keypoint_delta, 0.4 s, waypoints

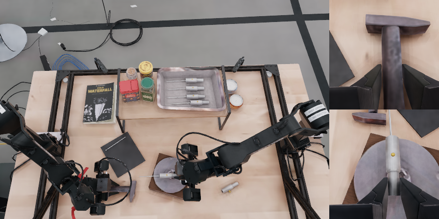R 43 950 181, -61 79 1, -1 -2 100, 12. L -184 1030 145, 69 73 2, 0 2 -100, 22. Camera 1046, 0 91 42, 100 0 0

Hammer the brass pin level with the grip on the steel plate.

R500500500500500512500500488 L499505501500500486500499514
